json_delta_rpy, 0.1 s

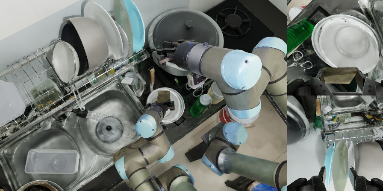R 365 -36 664, 77 8 -63, 2 99 15, 48. L 315 -51 239, 32 -56 -77, 55 77 -32, 64. Camera 75 230 1264, 29 -20 -93, -57 -82 0

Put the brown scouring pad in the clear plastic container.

{"right": {"grip": 0.54}, "left": {"position": {"x": -0.3, "y": 1.1, "z": 1.0}, "rotation": {"roll": -0.8, "pitch": -0.4, "yaw": 0.1}, "grip": 0.27}}
